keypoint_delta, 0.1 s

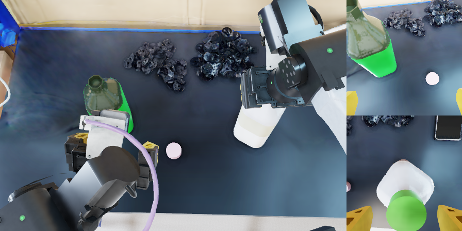R 152 598 278, -1 96 29, 100 -1 7, 59. L -121 612 191, 13 65 75, 98 0 -18, 93. Camera 815, -4 93 37, 100 4 0

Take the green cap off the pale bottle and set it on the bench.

R500500500504500501495500501 L500500500504500499496500501
